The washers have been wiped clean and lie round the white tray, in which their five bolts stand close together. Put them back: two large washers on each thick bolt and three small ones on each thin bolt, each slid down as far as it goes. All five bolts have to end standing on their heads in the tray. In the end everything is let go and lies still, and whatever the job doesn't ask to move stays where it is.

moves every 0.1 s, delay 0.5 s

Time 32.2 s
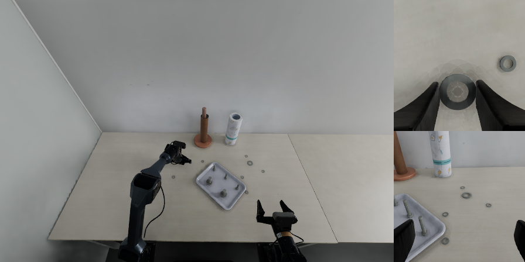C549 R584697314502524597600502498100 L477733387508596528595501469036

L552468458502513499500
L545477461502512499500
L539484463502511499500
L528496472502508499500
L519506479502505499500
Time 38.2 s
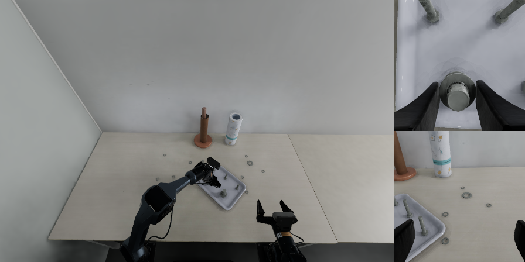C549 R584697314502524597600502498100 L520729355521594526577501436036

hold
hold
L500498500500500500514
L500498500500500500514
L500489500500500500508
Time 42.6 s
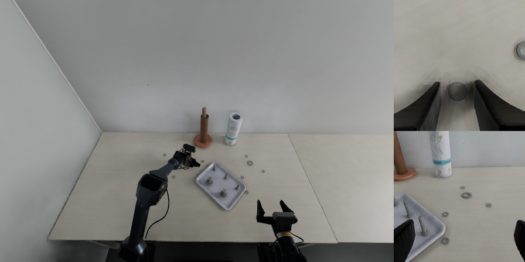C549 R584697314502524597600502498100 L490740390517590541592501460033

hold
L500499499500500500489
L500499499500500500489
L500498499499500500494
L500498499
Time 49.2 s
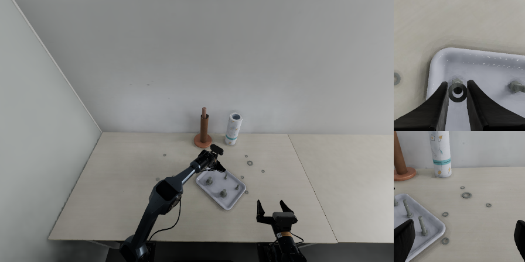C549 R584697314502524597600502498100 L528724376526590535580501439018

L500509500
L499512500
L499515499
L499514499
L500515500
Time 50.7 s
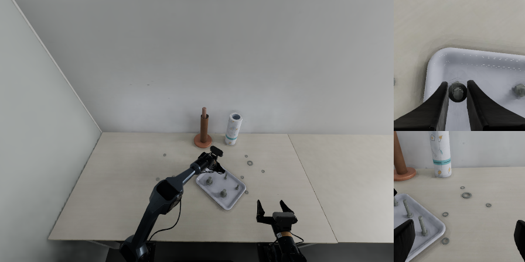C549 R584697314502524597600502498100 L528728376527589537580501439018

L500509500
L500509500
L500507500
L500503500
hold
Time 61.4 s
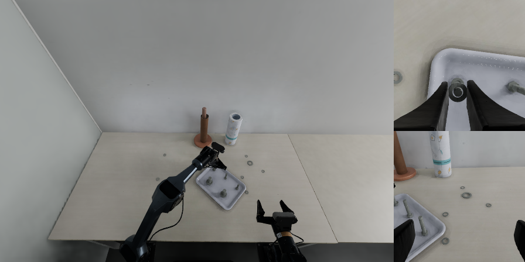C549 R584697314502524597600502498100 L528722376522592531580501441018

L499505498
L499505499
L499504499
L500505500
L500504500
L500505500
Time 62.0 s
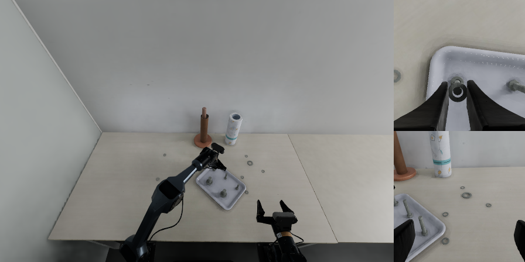C549 R584697314502524597600502498100 L528723376522592531580501440018

L500506500
L500507500
L500508500
L500510500
L500512500
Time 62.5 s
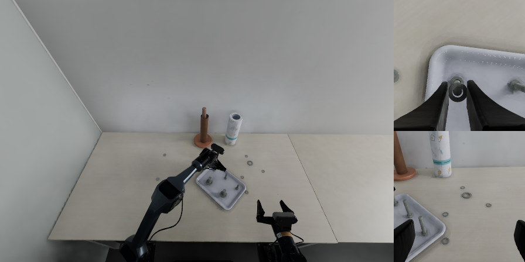C549 R584697314502524597600502498100 L528725376523592531580501440018

L500513499
L499516499
L499517499
L499517499
L499517499
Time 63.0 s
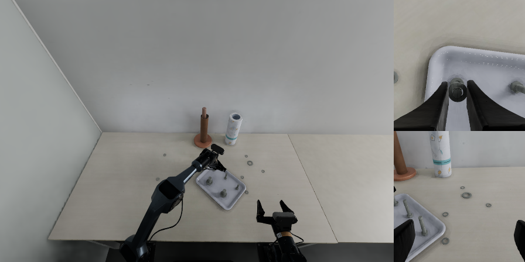C549 R584697314502524597600502498100 L528725376523592532580501440018

L499518499
L499517499
L499514499
L499511499
L499509499
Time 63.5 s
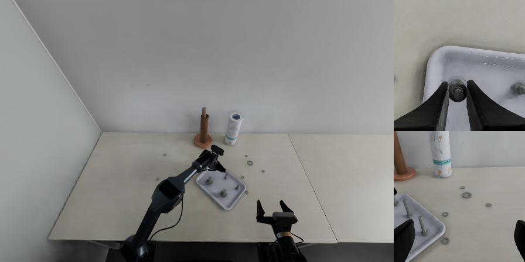C549 R584697314502524597600502498100 L528728376523592532580501440018

L499509499
L499509499
L499508499
L499505499
L500502500
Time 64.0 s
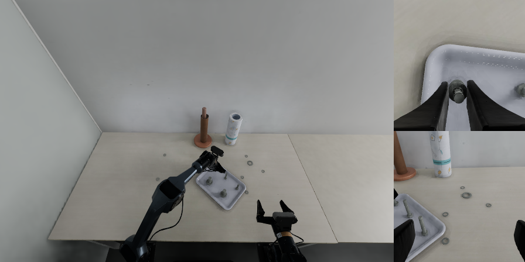C549 R584697314502524597600502498100 L528730376523592532580501440018

hold
hold
hold
hold
L500499500500500500515
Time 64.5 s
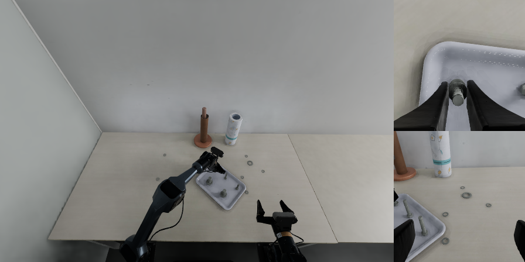C549 R584697314502524597600502498100 L528732376523592531580501440018

L500498500500500500515
L500489500500500500508
L500480500
L494459499
L488440499500499500500
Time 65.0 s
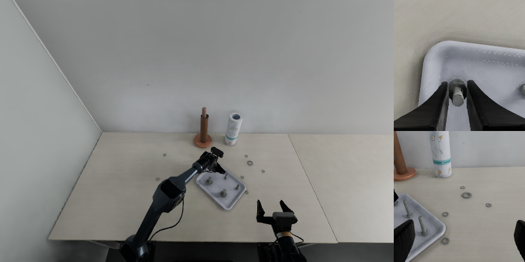C549 R584697314502524597600502498100 L528733376522592531580501440021

L469436505501495499500
L451441510501492499500
L431465516501488499500
L420488515499486500500
L418506510499485500500
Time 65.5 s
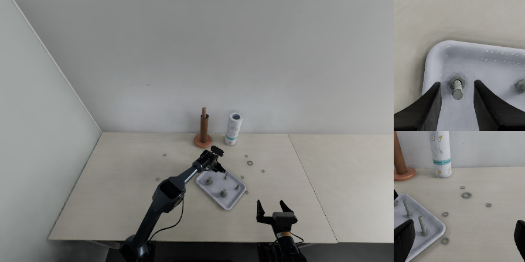C549 R584697314502524597600502498100 L527727375521593530580501440032

L421513507500485499500
L424516501501485498500
L425517497501486498500
L426520490502486498500
L428522484502485498500
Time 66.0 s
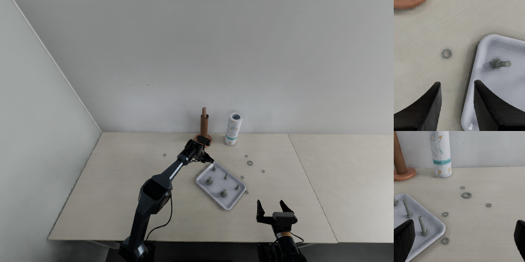C549 R584697314502524597600502498100 L505711380517593534587502451032

L432523477502485499500
L435524473502485499500
L443522471502487499500
L450520471502488499500
L462516475502490499500
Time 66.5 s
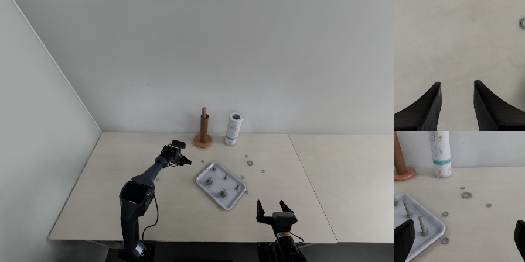C549 R584697314502524597600502498100 L473721379510593536595501470032

L470514478502492499500
L480510485502494499500
L487507490502496500500
L493502496502497500500
L496499498
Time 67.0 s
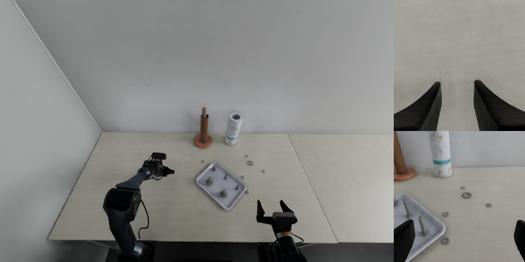C549 R584697314502524597600502498100 L448732367503593537599501489032

L497498499
L497498499
L497497499
L497497499
L498498499
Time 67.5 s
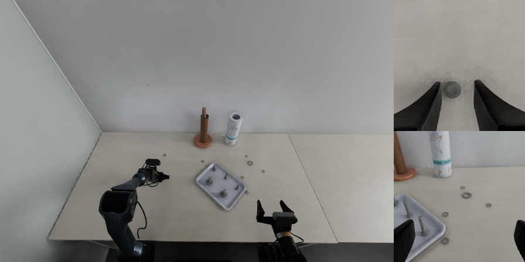C549 R584697314502524597600502498100 L442736362501593538600501494032

hold
hold
hold
hold
L499505500
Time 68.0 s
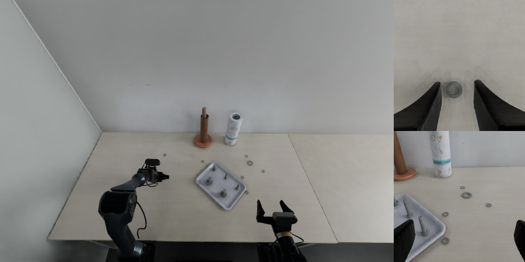C549 R584697314502524597600502498100 L441736362501592539600501495032

L498509500
L498513500
L498516499
L499516498
L500513498
L501510498
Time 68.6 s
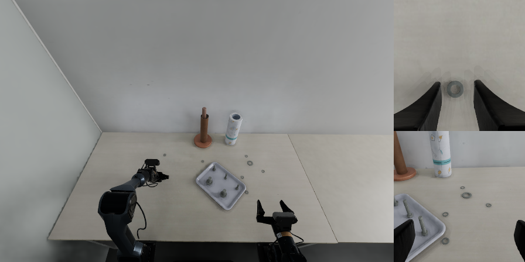C549 R584697314502524597600502498100 L441735362501592539600501496032

L501508498
L501507498498500499494
L501506498498500499494
L501506498
L501505498
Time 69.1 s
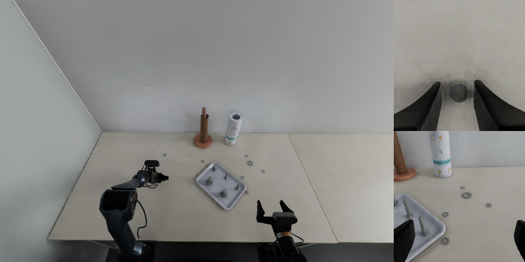C549 R584697314502524597600502498100 L440739362500591540600502496032

L500503499
hold
L500500500500501500488
L500499500500500500488
L500499500500500500494
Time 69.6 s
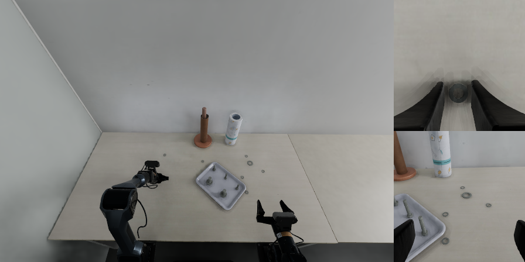C549 R584697314502524597600502498100 L440740362501592540600501496027

L500498500
L504492504500501500500
L509486509500502500500
L522477523500506500507
L534469536501509500500
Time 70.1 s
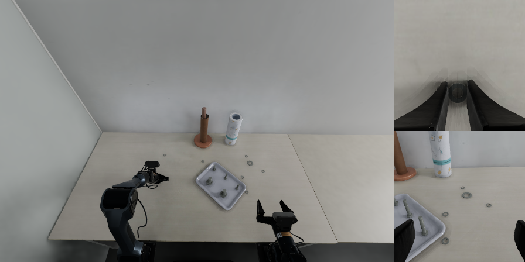C549 R584697314502524597600502498100 L440740362501592539600501495018

L547465542501512500500
L554465541500512500500
L560467535499513500500
L563467531499513500500
L566469524499513501500
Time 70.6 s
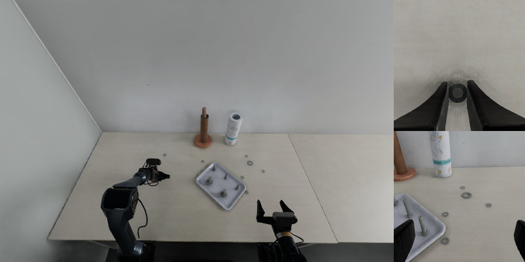C549 R584697314502524597600502498100 L444737365503592538600500493018

L568469519500513501500
L571471512500513501500
L572473507500513501500
L574476499500513501500
L574478493500513501500
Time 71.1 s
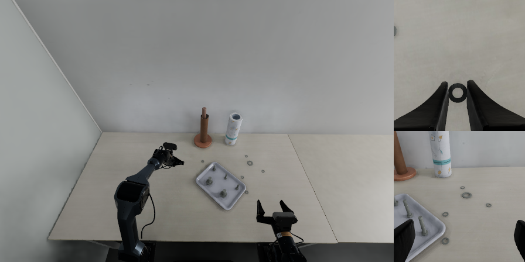C549 R584697314502524597600502498100 L467724382511592538597499475018

L572485486500513502500
L571490483500512502500
L562500481500511502500
L553508481501509501500
L536516486501506501500
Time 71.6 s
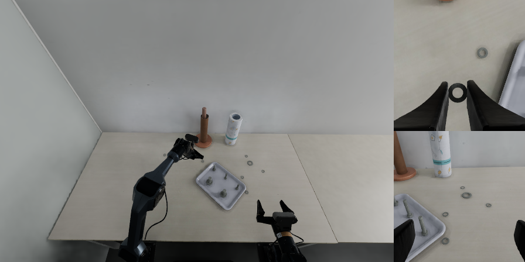C549 R584697314502524597600502498100 L497714386518592535590499457018

L525519492501503500500
L515514499
L508509502
L503503502
hold
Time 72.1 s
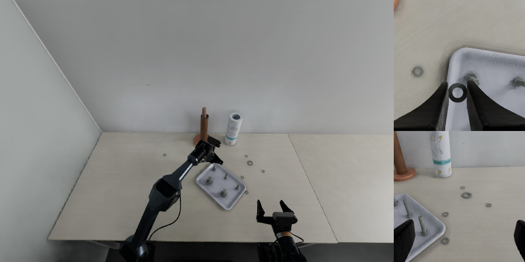C549 R584697314502524597600502498100 L524715378522593530581500442018

L500498502
L500497502
L500497501
L500497501
L500497501
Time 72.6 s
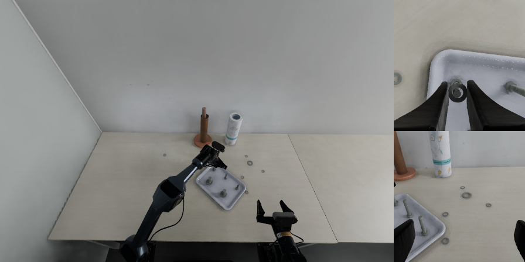C549 R584697314502524597600502498100 L529722377523593530580500440018

L501496500
L501496500
L501497500
L501497500
L501497500
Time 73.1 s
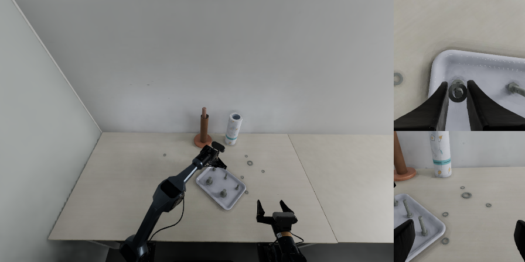C549 R584697314502524597600502498100 L529722377522593530580500441018

L501497500
L501498500
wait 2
L500501498
L500502497500501500500
L500504497
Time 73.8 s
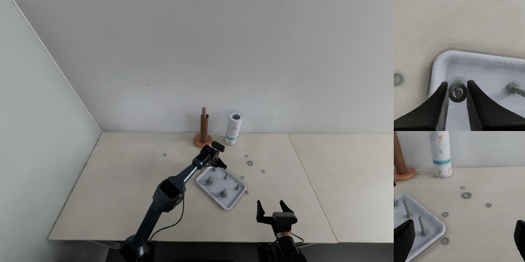C549 R584697314502524597600502498100 L529721377522593531580501441018

L499506497
L499505498
L499503498
L500502499
L500502499
L500503499
L500503499
L500502499
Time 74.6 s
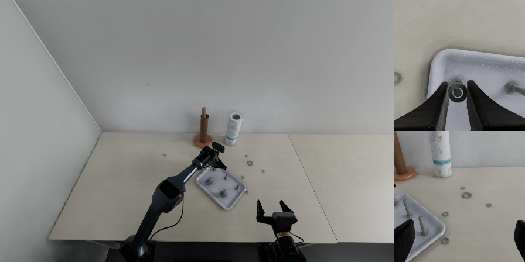C549 R584697314502524597600502498100 L529722376522592531580501440018

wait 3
L499503499
L499504499
L499504499
L499503499
L499502500
L500502500
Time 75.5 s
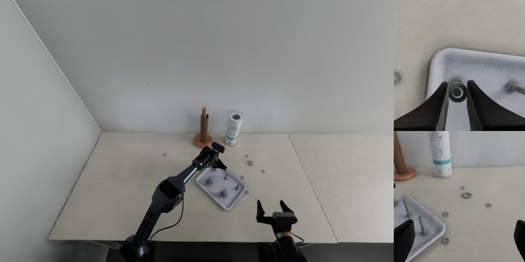C549 R584697314502524597600502498100 L528722376522592531580501440018

L500503500
L500503500
L500503500
L500503501
L501503501
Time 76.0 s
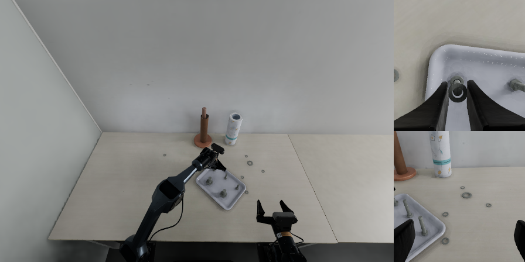C549 R584697314502524597600502498100 L528725376522593530580501440018

L501504501
L500507501
L500509501
L500509500
L500511500
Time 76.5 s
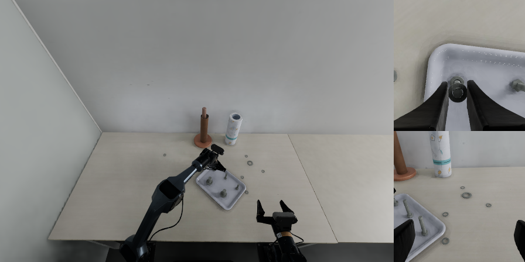C549 R584697314502524597600502498100 L528726376522593531580501440018

L500513500
L500513500
L499514500
L499515499
L499513499
